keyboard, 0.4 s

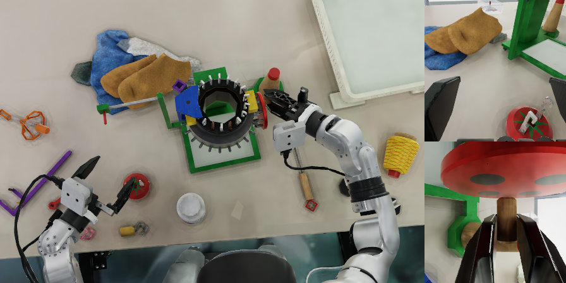R 116 818 309, -71 41 58, -11 -87 48, 16. L -196 842 169, 52 20 83, 86 -9 -51, 82. Camera 927, 0 96 26, 100 0 0

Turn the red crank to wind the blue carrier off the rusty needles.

R> r24 w2 x16
